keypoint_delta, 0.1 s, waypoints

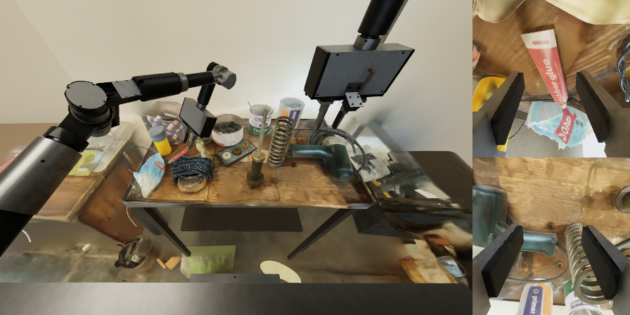R 227 239 330, 1 100 -1, -100 1 -8, 39. L -199 453 488, -43 86 -28, 66 9 -74, 36. Base. Head 0 48. Camera 496, 0 74 67, 100 0 0

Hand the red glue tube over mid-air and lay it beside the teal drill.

R500500499495499500504499501 L495510495497500503503500497 B500500500 E500499
